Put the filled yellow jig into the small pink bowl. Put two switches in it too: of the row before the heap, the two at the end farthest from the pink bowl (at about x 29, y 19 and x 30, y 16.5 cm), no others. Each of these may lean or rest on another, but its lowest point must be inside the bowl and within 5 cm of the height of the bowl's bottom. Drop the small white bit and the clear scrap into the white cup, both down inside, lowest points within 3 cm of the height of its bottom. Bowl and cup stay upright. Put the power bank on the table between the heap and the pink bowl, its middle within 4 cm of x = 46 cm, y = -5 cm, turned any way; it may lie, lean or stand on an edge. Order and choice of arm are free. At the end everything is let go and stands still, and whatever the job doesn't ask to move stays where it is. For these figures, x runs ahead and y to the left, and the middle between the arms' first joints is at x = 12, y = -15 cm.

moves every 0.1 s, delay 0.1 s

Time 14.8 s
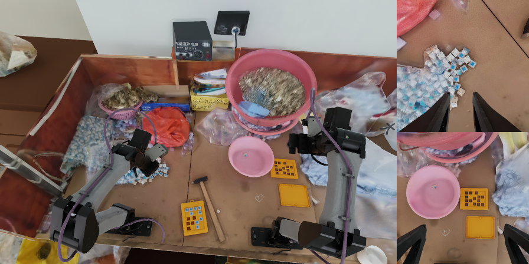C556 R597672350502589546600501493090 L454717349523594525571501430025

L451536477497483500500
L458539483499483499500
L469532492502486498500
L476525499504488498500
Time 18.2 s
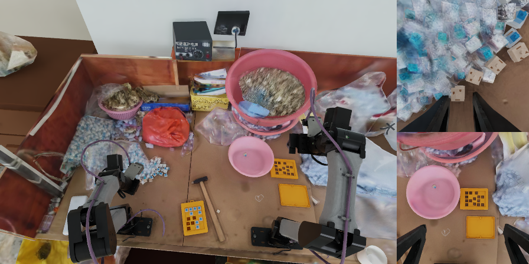C556 R597672350502589546600501493090 L432742339515595526591497458025

L498501502
L498501501
L497501501
L497501501
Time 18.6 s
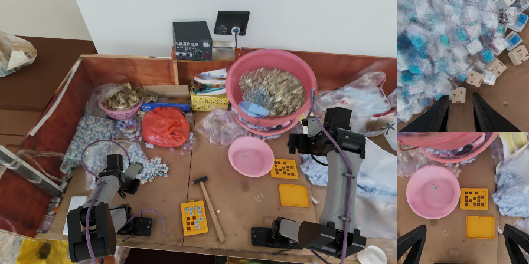C556 R597672350502589546600501493090 L432742339515595527591497459025

L497501501
L497501501
L497501501
L498501501
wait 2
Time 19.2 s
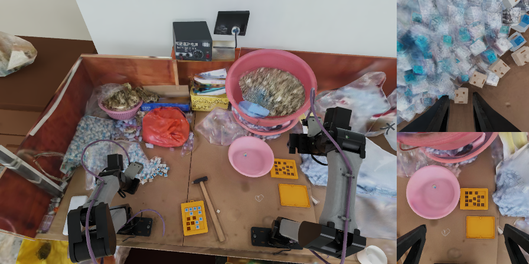C556 R597672350502589546600501493090 L432742340513595527592499460025

hold
hold
L500501499500500500495
L500501499500500500495
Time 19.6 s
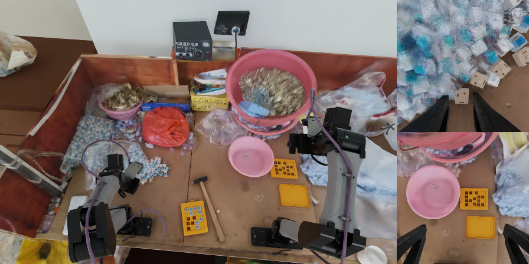C556 R597672350502589546600501493090 L432742340513595528592499460024

L500501499500501499494
L500500500500501500494
L500500500500501500494
L501500500500501499494
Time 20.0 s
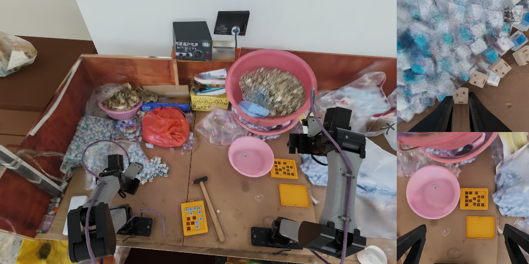C556 R597672350502589546600501493090 L432743340513595527592499460016

L500500500500500499495
L501500500500501499495
L501500500500501500495
L501500500500501500507
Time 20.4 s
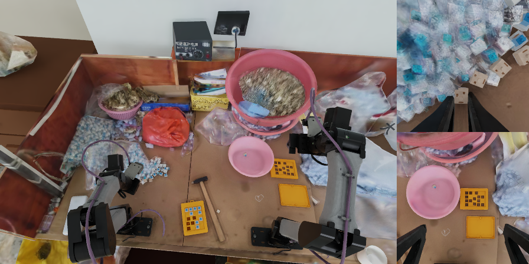C556 R597672350502589546600501493090 L432743340513595527592499460014

L501487500
L501474500
L507461503
L513453505
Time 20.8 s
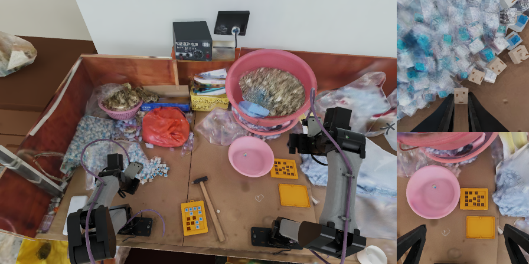C556 R597672350502589546600501493090 L432739340513595528592499460014

L517462501
L516472497496498499500
L509485494496497499500
L503491496497496500500
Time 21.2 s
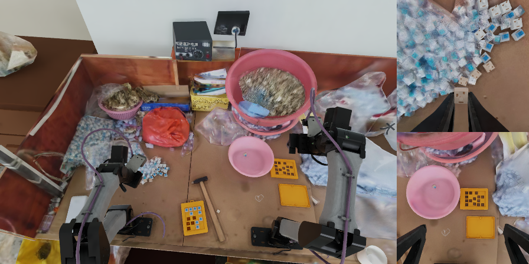C556 R597672350502589546600501493090 L438728342514595529590500457014

L499494498498497500500
L498493501
L499493502
L499492503
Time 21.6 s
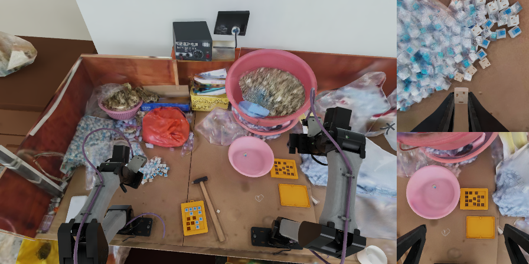C556 R597672350502589546600501493090 L438728341514596526591498459014

L499492503
L499492504
L500492504
L500492504
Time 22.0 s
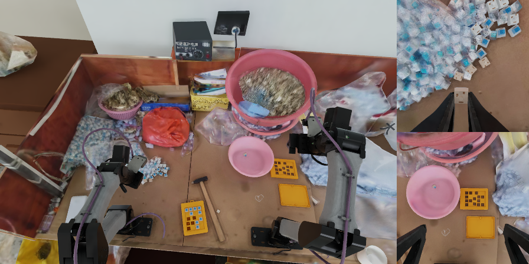C556 R597672350502589546600501493090 L438728340514596526591498459014

L499492504
L499492504
L499492504
L509476506502504500500
L518459508503508500500
L541451512504516499500
L557456511503520498500
L571475509500520498500
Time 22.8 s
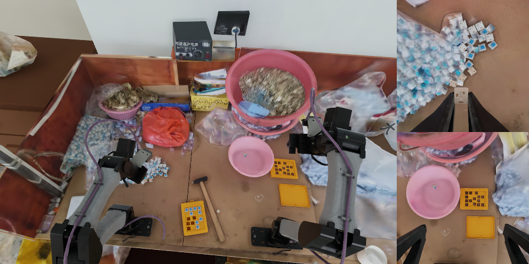C556 R597672350502589546600501493090 L447717344518594529585500447014

L575489510500517498500
L578495515501513498500
L580493521505510496500
L584487528508508493500
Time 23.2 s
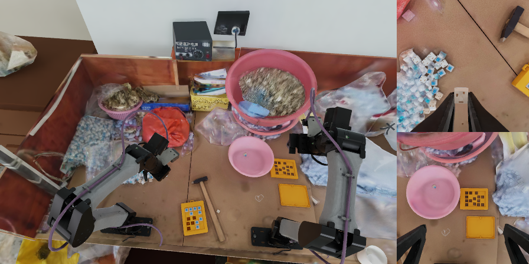C556 R597672350502589546600501493090 L471716344524596518568497427014

L587487529508507492500
L588488528507506492500
L589489526507506493500
L588490525507505493500
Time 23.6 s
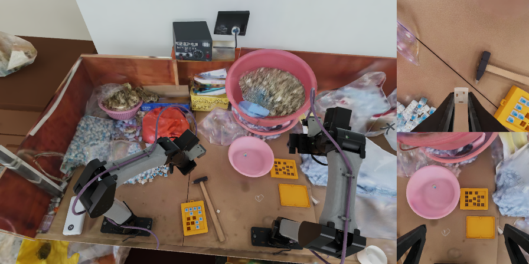C556 R597672350502589546600501493090 L498716350529594518559497419014

L587490524506505493500
L586491524505504493500
L586492523505504494500
L586493521504504495500
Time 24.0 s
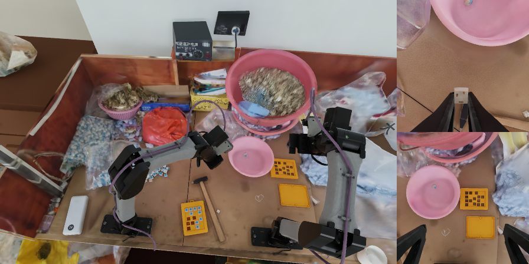C556 R597672350502589546600501493090 L527715357536591519552497415014

L583496518504504496500
L574510515503503497500
L564524513
L546544510501500501500
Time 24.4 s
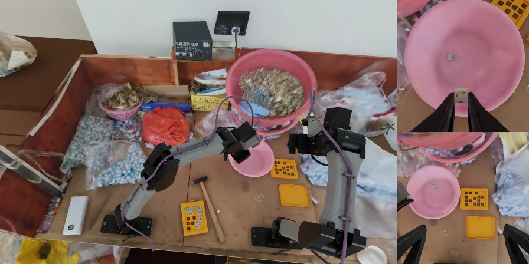C556 R597672350502589546600501493090 L556715363544587521547498412014

L534556509
L518554506
L517542509
L514519509503499496500
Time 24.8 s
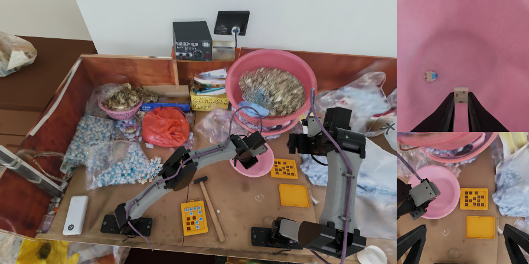C556 R597672350502589546600501493090 L565734364540590519547498412014

L512504508503499495500
L509498507503500496514
L505500505502500497511
L504501504502500498506
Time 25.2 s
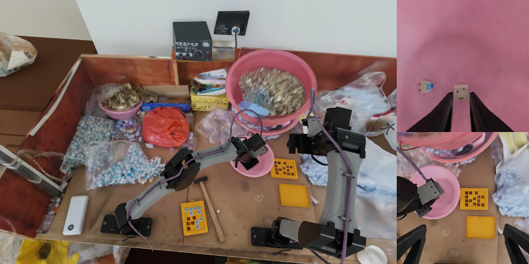C556 R597672350502589546600501493090 L567737365542588521547498412022

L503502503
L503499503
L502499503
L502499503
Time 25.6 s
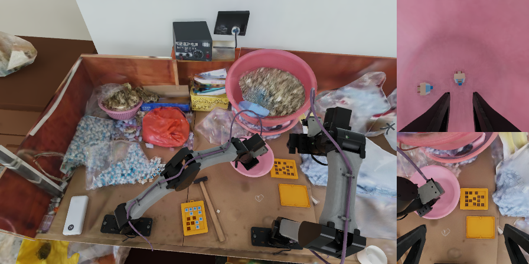C556 R597672350502589546600501493090 L568737365543588521547498412025

L502499503
L502498503
L502498503
L502498503
L502498503
L502498503
L502498503
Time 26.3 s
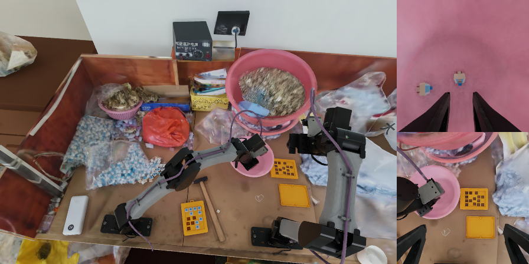C556 R597672350502589546600501493090 L568738365543588521547498412025

L501498502
L501499502
L501499502
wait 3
L500499501
L501499501
hold
L499480500500501500500
L497462500500503501500
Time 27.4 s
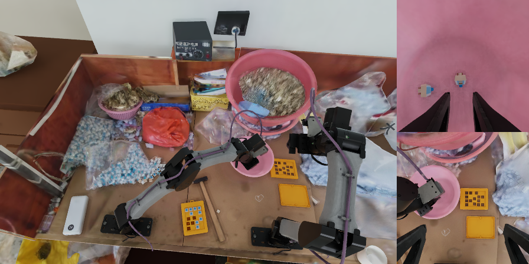C556 R597672350502589546600501493090 L568737366543588522547499412025

L485439500500504501500
L472424499499506501500
L445436495498506504507
L426443499498504503507
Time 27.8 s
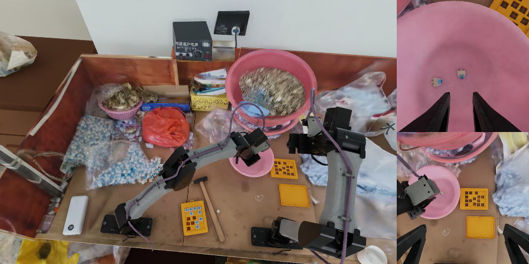C556 R597672350502589546600501493090 L565724365542588521545500411026

L412462500498503503509
L414477502498502501505
L419487501499502500508
L423491499499502499506
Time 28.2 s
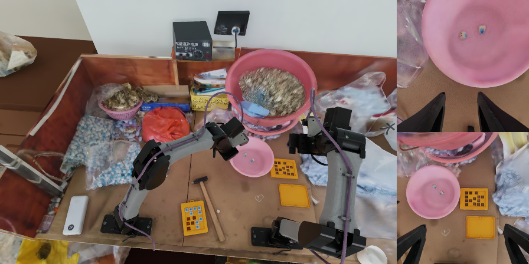C556 R597672350502589546600501493090 L536714365536591518546500411037

L425489497499501498509
L425486496500500498506
L424486493500499498508
L423489490500498498506
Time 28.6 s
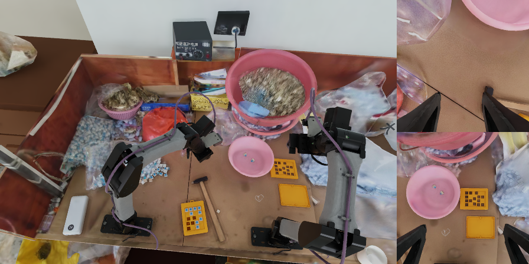C556 R597672350502589546600501493090 L509714364533593518549499413047

L422492486499497499508
L422494484498496500506
L422495480497495501508
L421497476496494501506
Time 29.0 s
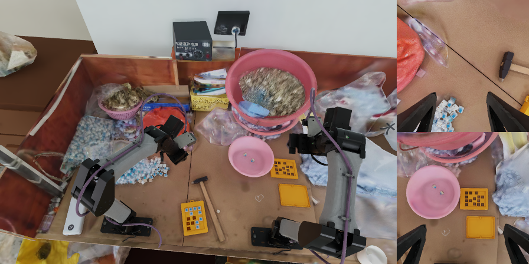C556 R597672350502589546600501493090 L482711362531593522557500418057

L421499470495493501508
L422500466494492501505
L424501462494491501507
L426502459494490501505
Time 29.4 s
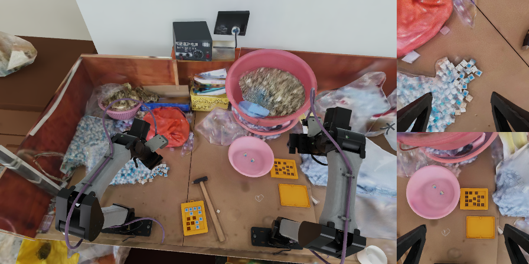C556 R597672350502589546600501493090 L455710356525593526570501428067

L429503455493489500507
L432503452493488499505
L437503449493487498507
L441503447494487497505
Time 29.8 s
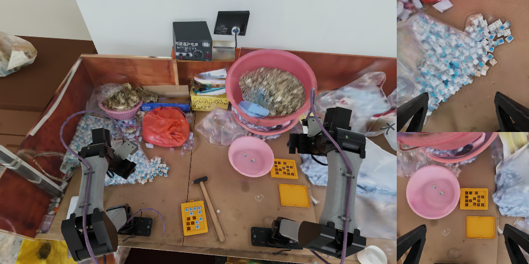C556 R597672350502589546600501493090 L426710346515595529585502447075

L446502445495486496506
L448501446497485496500
L451500447498484496506
L451497449500482497500
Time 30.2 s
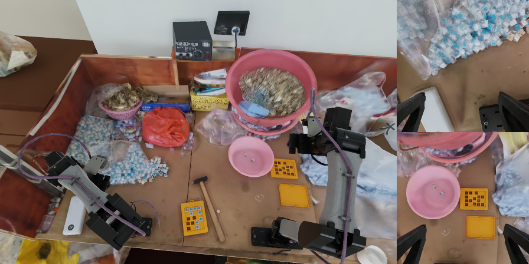C556 R597672350502589546600501493090 L403711328506596526597500475083

L452502454501483498505
L453510458502483499500
L460527470502489499500
L463539480502493501500
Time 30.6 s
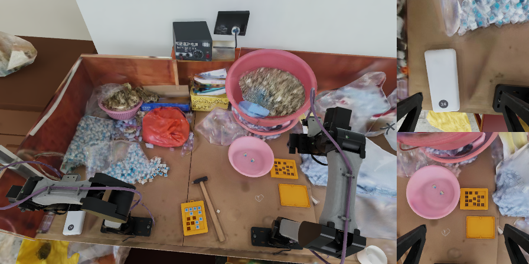C556 R597672350502589546600501493090 L386715312502597525600497502088

L472541490502499502500
L481540495
L488523498502501503500
L493510500502501502500
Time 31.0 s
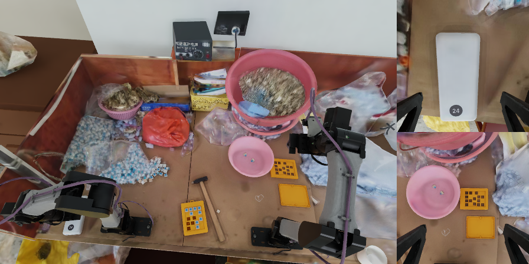C556 R597672350502589546600501493090 L378728307502597525600497506088

L498502501
L502500501
L505501500
L506501500501500497500
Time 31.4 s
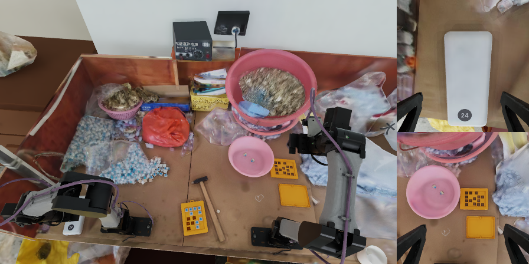C556 R597672350502589546600501493090 L375729307498597525600501505088

L507500500501500497500
L507500501501500497500
L508500501502500497500
L508500501502500497500
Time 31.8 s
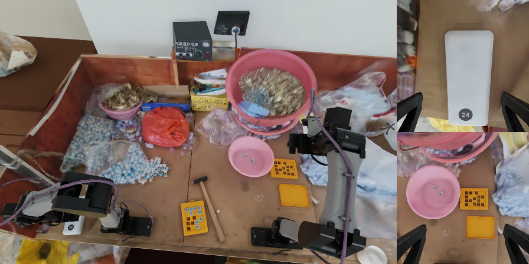C556 R597672350502589546600501493090 L375729307497597525600501505088

L508500501502500497500
L508500501502500497500
L508500501502500496500
L509510502502500496500
L510519502502500496500
L510528503502500497500
L507530503502499498500
L503527504
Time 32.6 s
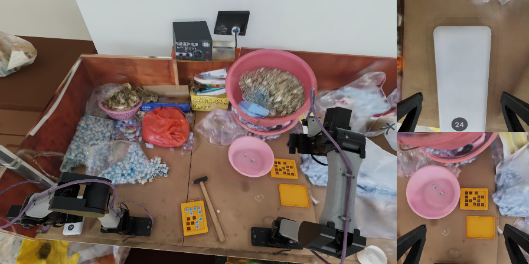C556 R597672350502589546600501493090 L377735307500597525600499505088

L500525504
L499516504
L500509504
L500502503502499500460
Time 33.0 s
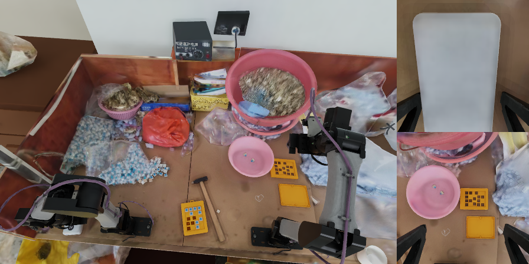C556 R597672350502589546600501493090 L377742307499597525600499505088

L503501503502499498460
L505501503502499497460
L504501503502499497460
L504501503502499498460
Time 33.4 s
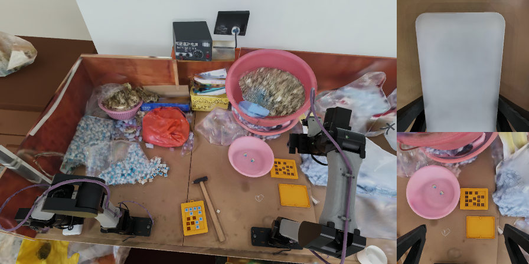C556 R597672350502589546600501493090 L377742307498597525600501505067

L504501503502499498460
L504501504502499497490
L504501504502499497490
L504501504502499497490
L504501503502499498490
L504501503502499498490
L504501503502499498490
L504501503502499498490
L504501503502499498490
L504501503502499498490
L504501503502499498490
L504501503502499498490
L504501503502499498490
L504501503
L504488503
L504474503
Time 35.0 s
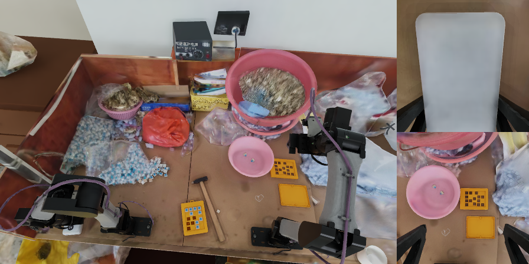C556 R597672350502589546600501493090 L377742307498597525600500506067

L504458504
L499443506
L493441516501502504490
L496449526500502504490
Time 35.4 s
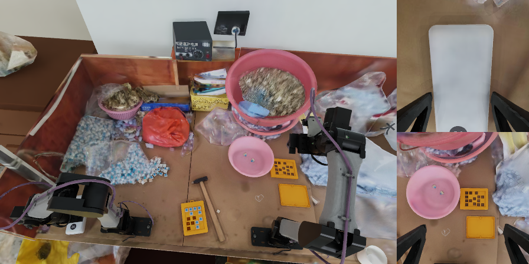C556 R597672350502589546600501493090 L377733309500596527600497508048

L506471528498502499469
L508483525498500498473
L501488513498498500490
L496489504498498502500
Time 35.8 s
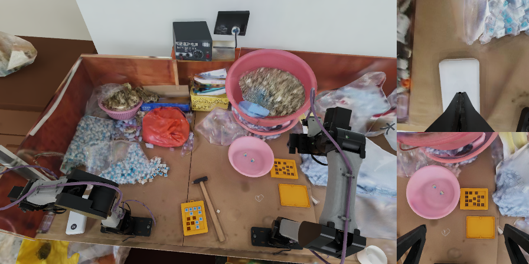C556 R597672350502589546600501493090 L379726318503596528600496505000

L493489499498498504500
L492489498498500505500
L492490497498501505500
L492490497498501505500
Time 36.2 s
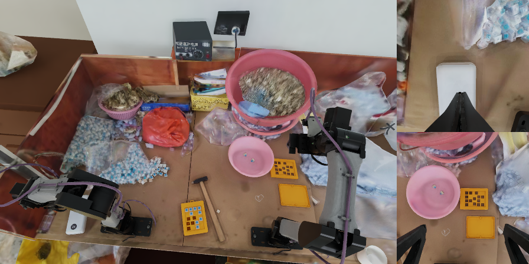C556 R597672350502589546600501493090 L380725320504596528600494508000

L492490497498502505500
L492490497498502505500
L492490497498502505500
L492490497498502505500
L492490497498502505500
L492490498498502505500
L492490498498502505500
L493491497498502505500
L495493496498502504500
